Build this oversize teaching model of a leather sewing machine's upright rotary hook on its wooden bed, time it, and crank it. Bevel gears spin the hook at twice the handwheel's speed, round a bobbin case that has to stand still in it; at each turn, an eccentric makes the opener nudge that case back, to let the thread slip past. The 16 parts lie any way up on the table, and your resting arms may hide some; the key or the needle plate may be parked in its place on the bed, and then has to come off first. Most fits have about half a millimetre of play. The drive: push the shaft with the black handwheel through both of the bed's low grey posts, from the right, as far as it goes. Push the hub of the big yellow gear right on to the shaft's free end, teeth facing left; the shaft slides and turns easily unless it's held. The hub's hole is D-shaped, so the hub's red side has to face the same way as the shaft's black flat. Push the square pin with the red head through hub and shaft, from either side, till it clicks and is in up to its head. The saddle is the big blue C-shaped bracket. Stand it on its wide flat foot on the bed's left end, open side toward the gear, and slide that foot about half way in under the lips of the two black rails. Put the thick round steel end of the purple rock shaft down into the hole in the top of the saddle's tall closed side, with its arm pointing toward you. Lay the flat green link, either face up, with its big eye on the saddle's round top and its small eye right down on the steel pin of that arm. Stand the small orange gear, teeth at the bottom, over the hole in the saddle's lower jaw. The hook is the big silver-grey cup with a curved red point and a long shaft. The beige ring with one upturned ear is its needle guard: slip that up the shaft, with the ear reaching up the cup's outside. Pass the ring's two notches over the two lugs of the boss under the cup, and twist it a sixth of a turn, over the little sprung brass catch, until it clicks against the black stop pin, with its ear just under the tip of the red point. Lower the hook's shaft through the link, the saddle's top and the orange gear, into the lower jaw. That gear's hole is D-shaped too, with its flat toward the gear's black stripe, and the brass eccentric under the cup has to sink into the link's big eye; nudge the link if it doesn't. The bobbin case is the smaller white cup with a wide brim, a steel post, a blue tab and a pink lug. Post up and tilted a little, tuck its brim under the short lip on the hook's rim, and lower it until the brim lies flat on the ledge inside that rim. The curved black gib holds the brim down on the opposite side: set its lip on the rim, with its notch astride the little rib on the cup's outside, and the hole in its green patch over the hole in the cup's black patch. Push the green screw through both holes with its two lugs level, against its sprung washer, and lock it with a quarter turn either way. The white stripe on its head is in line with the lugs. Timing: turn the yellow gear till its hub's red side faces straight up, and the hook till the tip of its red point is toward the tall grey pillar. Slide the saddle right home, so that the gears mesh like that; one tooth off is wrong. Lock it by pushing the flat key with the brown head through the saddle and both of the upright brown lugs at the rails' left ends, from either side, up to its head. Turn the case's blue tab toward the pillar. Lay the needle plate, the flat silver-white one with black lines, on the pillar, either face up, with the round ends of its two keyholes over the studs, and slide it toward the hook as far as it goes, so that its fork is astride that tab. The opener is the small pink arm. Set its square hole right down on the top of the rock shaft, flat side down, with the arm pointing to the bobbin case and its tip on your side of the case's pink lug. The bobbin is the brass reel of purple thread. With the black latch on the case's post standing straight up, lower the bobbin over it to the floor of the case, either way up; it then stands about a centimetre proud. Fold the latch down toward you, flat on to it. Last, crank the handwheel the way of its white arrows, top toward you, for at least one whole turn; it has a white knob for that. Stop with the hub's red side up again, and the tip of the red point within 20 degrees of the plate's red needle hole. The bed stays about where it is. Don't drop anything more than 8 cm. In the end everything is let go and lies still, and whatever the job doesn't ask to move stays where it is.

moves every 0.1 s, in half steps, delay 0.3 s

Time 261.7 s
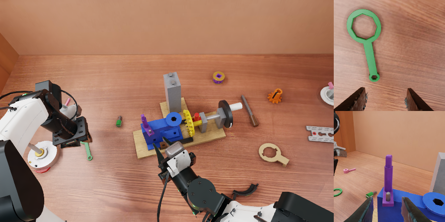C560 R487640309445499584584498555028 L423670322511599504595489528039

L475504514497490518500
L481502511497496514500
L483500511499498512500
L485500511499500512500
L485500511499500512500
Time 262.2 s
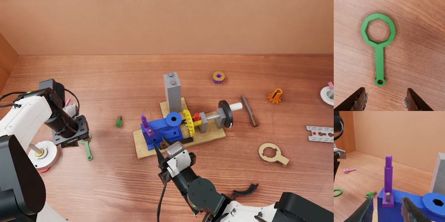C560 R487640309445499584584498555028 L421671323504600501593495537039

L485500511499500512500
L485500511499500510500
L485500511499500510500
L487500511499500510500
L485500511499500510500
L487500511499500510500
L487500511499500510500
L487500511499500510500
L485500511499500510500
L485500511499500510500
L489502509499500508500
L489502509499500508500
